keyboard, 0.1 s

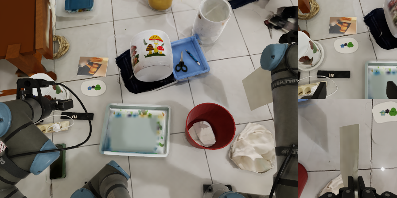R 513 761 363, 7 100 -1, 99 -7 14, 9. L -360 686 234, 1 89 47, 100 0 -3, 88. Camera 1117, -3 94 33, 100 4 0

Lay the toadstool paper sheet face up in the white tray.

R> a16 r22 s6 e1 l1 x9
